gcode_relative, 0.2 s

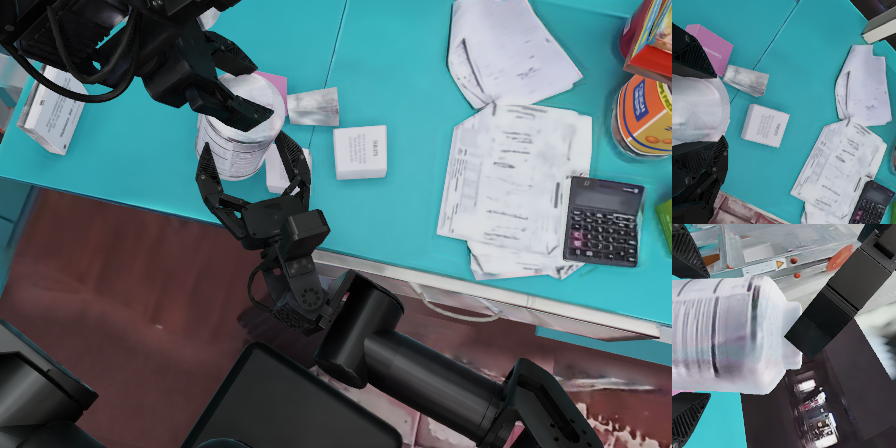R 390 298 174, 60 80 2, 76 -56 -34, 97. L 420 279 260, 39 -28 -88, -60 -80 -2, 58. Camera 210 24 845, 21 13 -97, 54 -84 0

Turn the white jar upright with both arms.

T1 G91 G1 X1.3 Y-1.1 Z0.4 A-7.6 B-8.6 C1.6 S85.7
T2 G91 G1 X-12.0 Y9.8 Z4.1 A-7.3 B-8.4 C1.7 S42.2
